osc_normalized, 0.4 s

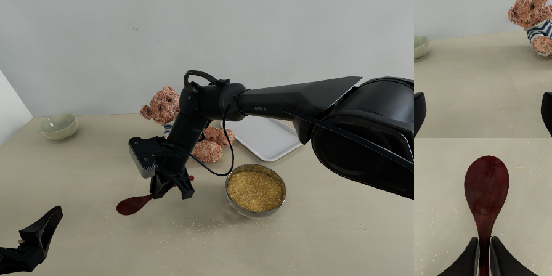R 281 112 84, -24 47 -85, 83 55 6, 10. L 178 291 175, 95 -3 -30, -7 -99 -11, 100. Camera 5 -13 459, 77 2 -64, 0 -100 -4

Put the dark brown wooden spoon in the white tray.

[0.131, -0.125, 0.079, 0.004, 0.001, -0.147, 1.00, 0.000, 0.000, 0.000, 0.000, 0.000, 0.000, -1.00]
